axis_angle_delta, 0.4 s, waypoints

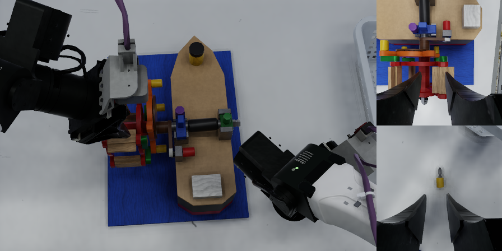R 222 -228 61, 44 -57 -69, -80 -60 -1, 30. L 274 97 193, 7 -76 -65, -100 -9 0, 33. Camera 4 4 860, 37 0 -93, 2 -100 1

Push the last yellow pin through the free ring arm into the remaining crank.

right position: -0.4 -0.4 -0.9; rotation: -0.43 0.90 0.06 3.3; gripper: 3.0
left position: 0.0 0.0 0.0; rotation: 0.52 0.29 0.81 0.4; gripper: 3.3
